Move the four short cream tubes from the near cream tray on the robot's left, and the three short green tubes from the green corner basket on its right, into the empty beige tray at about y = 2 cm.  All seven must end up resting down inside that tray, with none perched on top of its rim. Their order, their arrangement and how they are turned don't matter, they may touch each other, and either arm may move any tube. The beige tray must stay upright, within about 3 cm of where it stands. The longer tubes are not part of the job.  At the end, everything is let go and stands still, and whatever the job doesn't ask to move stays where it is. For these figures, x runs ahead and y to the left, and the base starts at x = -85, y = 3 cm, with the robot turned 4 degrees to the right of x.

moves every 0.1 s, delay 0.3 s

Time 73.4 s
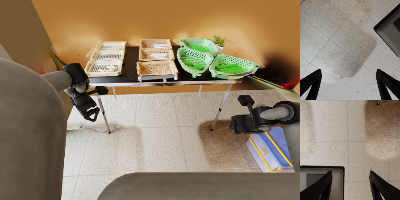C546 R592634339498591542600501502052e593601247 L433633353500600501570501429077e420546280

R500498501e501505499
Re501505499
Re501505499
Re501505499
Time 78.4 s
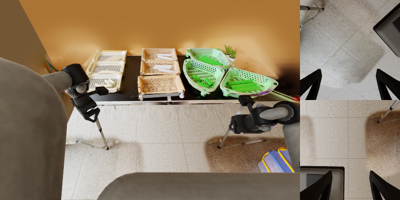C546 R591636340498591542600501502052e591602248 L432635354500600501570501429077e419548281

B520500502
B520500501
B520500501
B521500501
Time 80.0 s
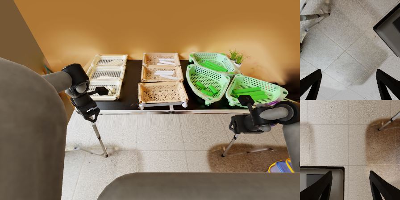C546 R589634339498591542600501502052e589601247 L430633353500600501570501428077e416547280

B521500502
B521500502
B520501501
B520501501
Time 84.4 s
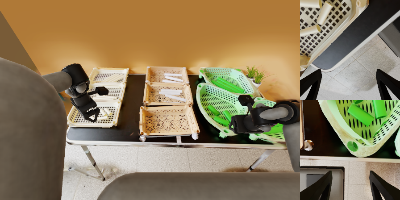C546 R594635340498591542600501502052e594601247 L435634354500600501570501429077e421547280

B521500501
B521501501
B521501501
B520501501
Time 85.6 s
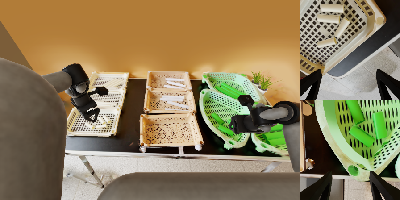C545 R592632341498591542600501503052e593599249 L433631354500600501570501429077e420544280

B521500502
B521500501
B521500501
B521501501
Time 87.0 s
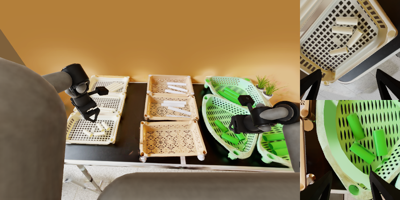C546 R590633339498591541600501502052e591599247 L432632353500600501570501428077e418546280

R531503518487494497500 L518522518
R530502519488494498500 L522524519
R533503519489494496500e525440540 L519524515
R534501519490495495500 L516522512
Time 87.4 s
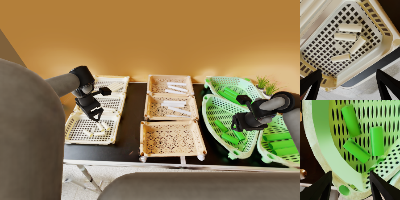C546 R596638342496597526600502509052e601589256 L434637358499600500570501429077e422550284

R523495515495497497500 L509515505
R518495515497498498500 L505510503
R514504512495497499500e493471527 L501508502501501500500
R514507510494498498500e489475528 L501509502
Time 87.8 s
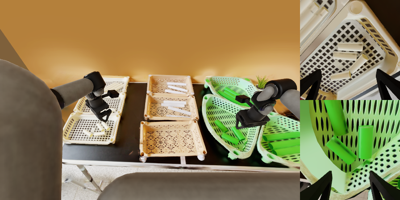C546 R607642347498600507599500517052e609568273 L440647363499600499569500428077e430557290

R505499512 L502507500
R500497513 L501504501
R498504506 L500502503
R500508501 L500502503
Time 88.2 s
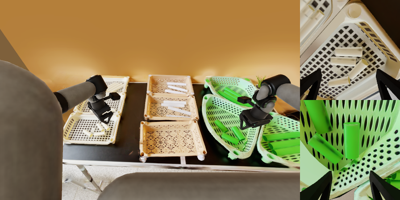C546 R612646348501600499598500520052e607560280 L440650363499600499569500427077e431559291

R499509500499499501500e496496506 L500503502
R498508500e496495506 L500502502
R498505501
R498501506 L500499502
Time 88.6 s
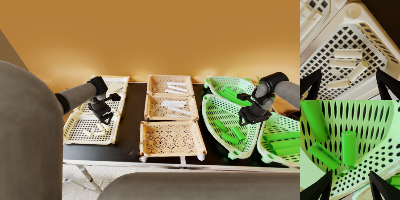C546 R613647351501600501598499520052e606559282 L441652363499600499568500427077e432560291

R497502504 L500499503
R499501502 L500499502
R499500502
hold
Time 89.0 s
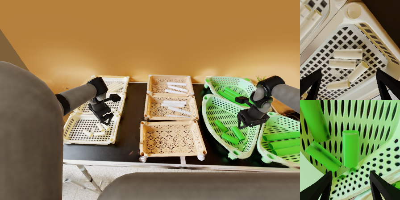C546 R612650350500600499598500521052e604559283 L440652363499600500569500427077e432560291

R500499502
R500499502
hold
R499498502
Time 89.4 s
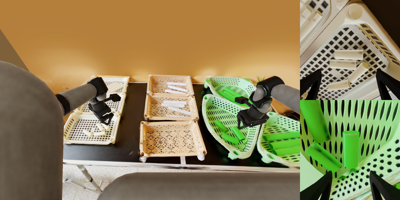C546 R612650350500600499598500521052e604559284 L440652364499600500569501427077e432560291

hold
hold
hold
hold
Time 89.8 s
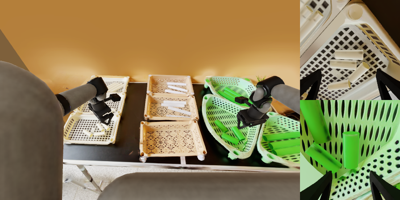C546 R612650351500600499598500521052e604559284 L440652364499600500569501427077e432560291

L500503500500501500500
L500508499500502500500
L499516498499503500500
L500522498499503500500
L502523498
L503522498
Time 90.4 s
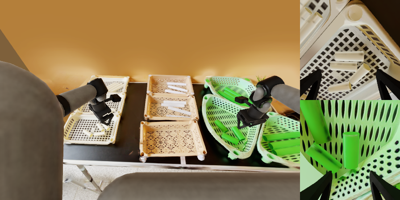C546 R612650351500600500598500521052e604559284 L440655364499600501567501425077e433562291

L502517499
L502514499
L502510500
L502507501
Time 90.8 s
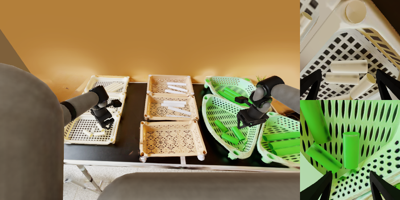C546 R612650351500600500598500521052e604559284 L440664363499600500566500424077e436566292

L501503500500501500470
L500501500500501500470
L500500500500500500483
L500500499500500500493
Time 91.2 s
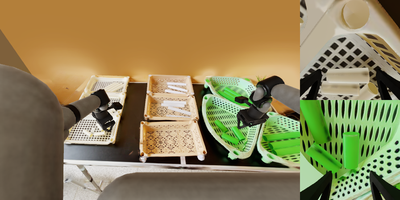C546 R612650351500600500598500521052e604559284 L440667363499600500565500424064e438568292

L499500499500500500493
L499500499500500500493
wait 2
L500495499
L500490499
L499477500
L498470499
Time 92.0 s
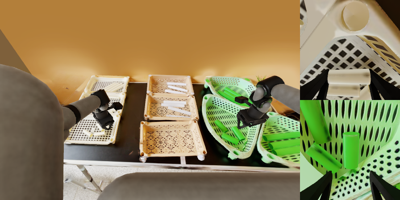C546 R612650351500600500598500521052e604559284 L441667364500600500565500424054e438567292

L502463500500503501490
L507464496500505501490
L517473489499508501504
L523480486499510501500
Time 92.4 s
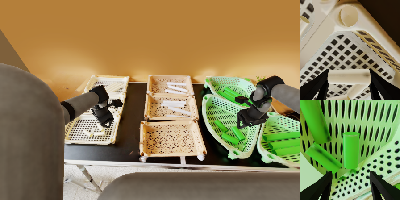C546 R612650351500600500598500521052e604559284 L442659363500600501564501423054e434564291

L528487484499511500500
L529491485499511500490
L528494485499511501490
L528494485500512501504
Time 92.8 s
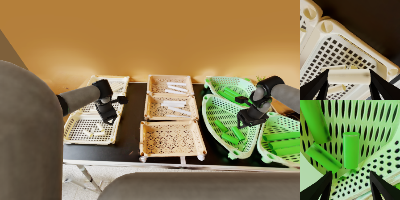C546 R612650351500600500598500521052e604559284 L450650360500600501554501416054e430558289

L529494486500512501500
L528495486500512501500
L529495486500512501490
L533495486500512501490
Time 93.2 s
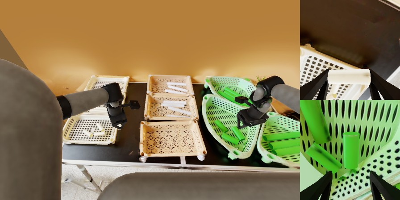C546 R612650351500600500598500521052e604559284 L463649353501600500539499408054e429556289

L534494487500512501504
L533494486500512500500
L532494486500512500500
L532495485500513501490
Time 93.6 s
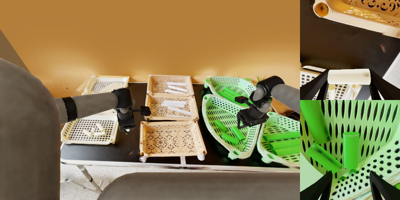C546 R612650351500600500598500521052e604559284 L475648347500600500524500403054e431555290

L534496485500513501490
L532497486500511500504
L520497491500507500500
L515500492499505501500
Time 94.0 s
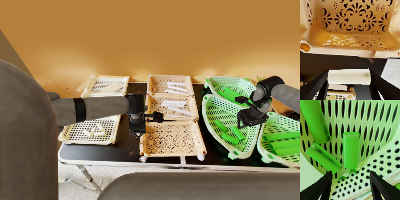C546 R612650351500600500598500521052e604559284 L489647341500600500504500400054e434555292

L514503492500504501490
L516504491499504501490
L508503494500502501504
L502506497
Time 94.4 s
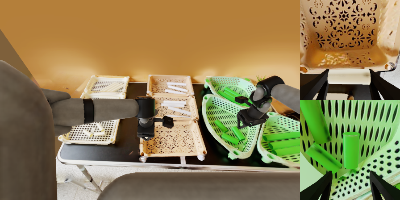C546 R612650351500600500598500521052e604559284 L497647338501600501496501400054e437556294

L498509498
L499510498499500501490
L499508498
L501506499500501501504
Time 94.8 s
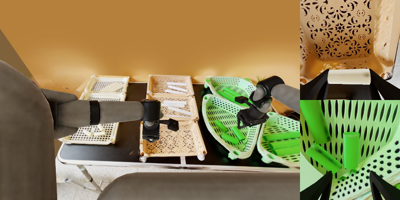C546 R612650351500600500598500521052e604559284 L501649337501600501494501400054e440558295

L500506499
L500507499
L499506498500501501490
L500503498
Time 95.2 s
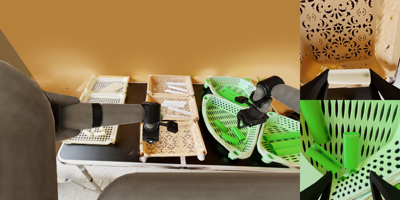C546 R612650351500600500598500521052e604559284 L501652337500600500494500400054e441559295

L500500498500501500504
hold
hold
L499500499500501500490
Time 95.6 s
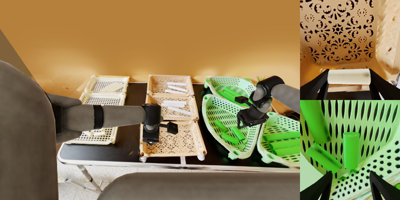C546 R612650351500600500598500521052e604559284 L501654337500600501494501400054e441560295

hold
L500500499500500501504
L499499500
hold
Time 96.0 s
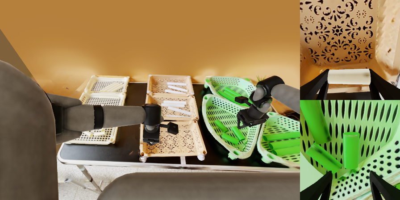C546 R612650351500600500598500521052e604559284 L501654336500600500493501400054e441561295

L498499500500500500490
hold
R500505500 L500503500500500500504
R500509501 L499507499
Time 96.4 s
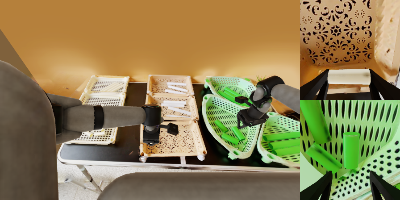C546 R612650351500600500598500521052e604559284 L501654336500600500493500400054e441561295

R499519501 L499514499
R497526501 L499520497499500500490
R496527500 L503521497
R496526499 L505518499500501499504
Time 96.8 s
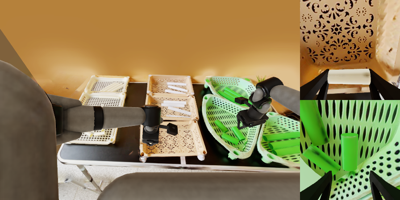C546 R613652351500600500598500521052e603560285 L500656336499600501493501400054e442561295

R497522498 L505514500
R497518498 L503512501
R497513499 L503508501
R497510498 L503505502500500499490
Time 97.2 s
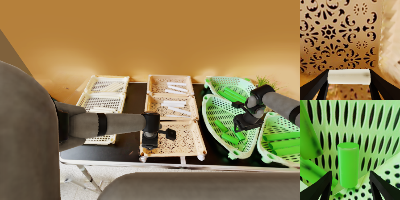C546 R613661352500600500598499521052e598564288 L499664335498600500493500400054e444566294

R498506499500499500472 L504501503500500499514
R499504498500499500472 L504500503501500499514
R499503498499500500485 L503499502500500499510
R499502497499500500495 L503499502
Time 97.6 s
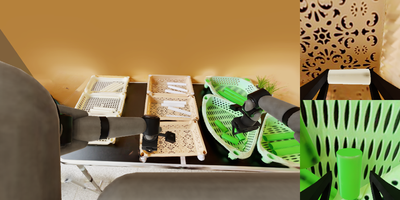C546 R612666352500600500598500521046e595566289 L499667335498600500493499400055e445568293

R499502497499500500495 L502499502
R499502497 L502498503
R501502497499500500505 L502498502
R500502497
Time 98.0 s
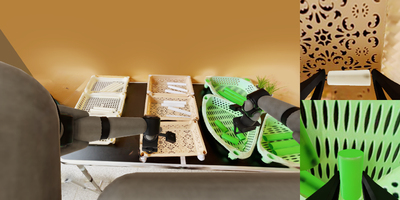C546 R612666353500600500598499521029e595566290 L500668335498600500493500400066e445568294

R499501498
R504501497 L500495500
R508499497 L500490500
R508494497 L499480500
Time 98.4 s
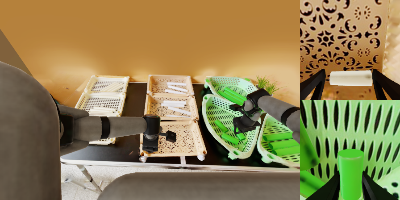C546 R612666353500600500598500521029e595566290 L500667335499600500493500400066e445568294

R506489498 L499471499
R506477500 L488466503500502501500
R504466503 L479465504500504501500
R503461503501498498500 L468473508500507501494
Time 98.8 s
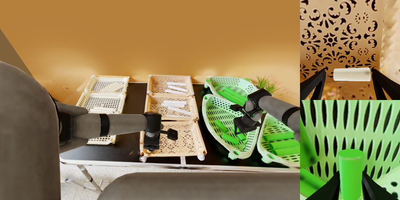C546 R613665351499600499598501522029e596565289 L502660336500600501492501400066e443564294

R503458504502497498500 L465482509500510501494
R491464504502492498500 L462491508499511502492
R482471502501488498500 L463495508499511502500
R472481501501486499500 L464496510500511501493
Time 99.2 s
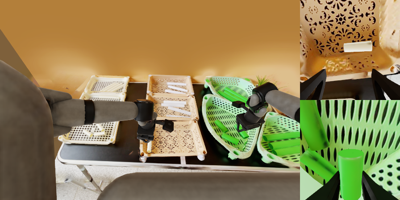C546 R611656351498600499597503523029e601561286 L495650340501600501485501401062e437554294

R469486502501485499500 L460498510500511502500
R471490501501484499500 L460499510500511502493
R470491503501484499500 L462498511500511502500
R470491504502484499500 L462497511500510501493
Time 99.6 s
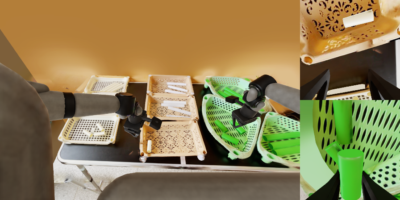C546 R601648350498600499592502540029e605556283 L483647344502600501468501405053e431547291

R467491507502484499500 L463495514500510501500
R461492507502483500500 L463495514501510501495
R460492507502483501500 L464496512500511501500
R461491507502483501500 L464496512500511501500
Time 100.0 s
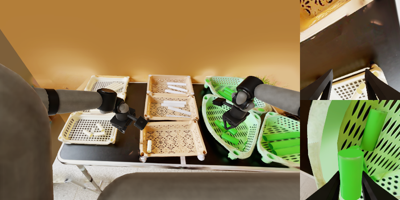C546 R588647348501600498579501561029e604554284 L468647349501600500451500413043e427542288

R463491507502484500500 L464496513501510501500
R462491507502483501500 L465497512501510501500
R460492507502483501500 L466497512500511500500
R461492506502483501500 L467499512500510500500
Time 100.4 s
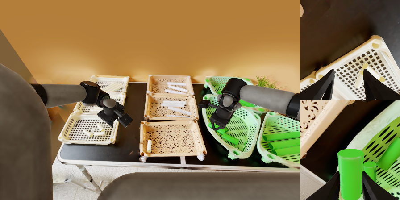C546 R574647348501600497564501577029e601553288 L454645354500600500437500423040e426541288

R460492506502483501500 L470502511500510500500
R460493506502483501500 L478508509500509499500
R463494506502484500500 L482511507500505500500
R476494506502490500500 L492510502
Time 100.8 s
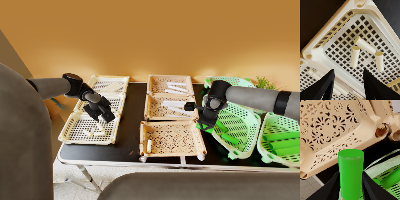C546 R559647348500600498545502589029e596552291 L439644359499600500426500433040e427542289

R483498506502494500500 L501510500
R486501506502495500500 L503510501
R484503503501495500500 L501511500
R487500503501496500500 L502508499
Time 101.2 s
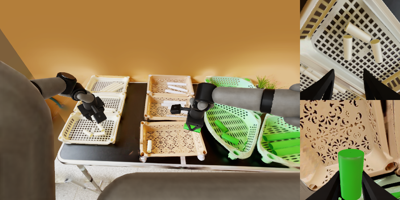C546 R548647348500600499530501595029e591552295 L433647361499600500423499436040e430546292

R494502503 L502505500
R499505503 L502503501
R500506503 L501503500
R498506503 L501504500
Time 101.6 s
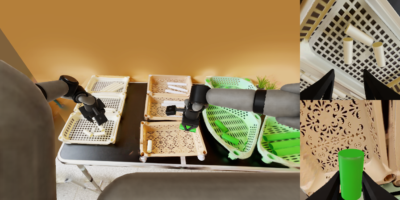C546 R543649349500600499526501597029e589553296 L433650361499600500423499436040e431548293

R498503504 L501503500
R498503504 L501502500
R499503504
R500503504
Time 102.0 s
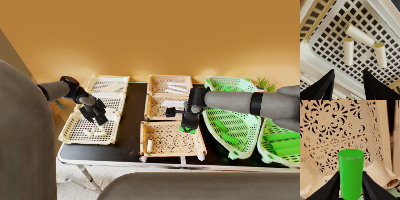C546 R543652348500600499526501597029e587555296 L433652361499600500423499436040e432549293

R500500504
R500497505
R500496505
R500497505
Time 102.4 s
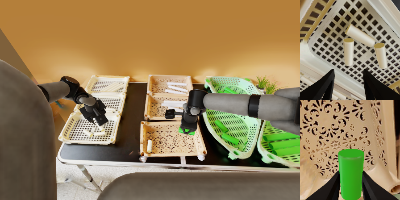C546 R543654348500600498526502597029e587557296 L434652361499600500423499436040e432549294

R500496505
R500497504
R499497503
R499498502
R500499501
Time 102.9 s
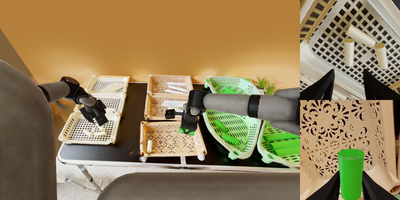C546 R543654348500600499525501597029e587557296 L434652361499600501423500436040e432550294

R500499501
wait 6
R500502502 L500503500500501499500
R500506504 L500508500
R499513504 L500517498
R498519503 L502523498
R497523498 L504524498
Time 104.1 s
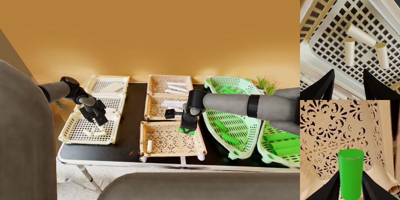C546 R543655349500600500525500597029e586557297 L433653362499600501423500437040e433551294

R497522495 L505523498
R497517496 L505519499
R497514497 L504516498
R498510498 L504511498
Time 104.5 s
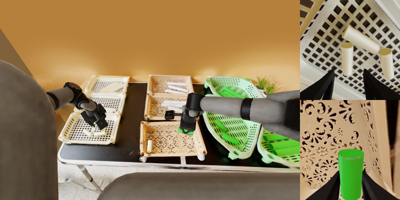C546 R543662352501600500525500597029e583561297 L433662362499600501423500437040e438557297

R498508497 L503508498
R498505497499500501516 L501504499500500499472
R499503497499500501516 L500502499499500500472
R499502498499500501511 L501500499499500500484
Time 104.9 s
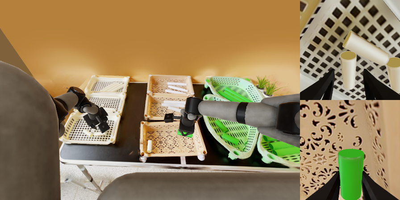C546 R543665352501600500525500597029e581563297 L433666362500600501423500437040e441561298

R500502497 L502500499500501500494
R500502497 L500500499500501500494
R500502496 L498499500500500501494
R500501497 L499500499500500500504
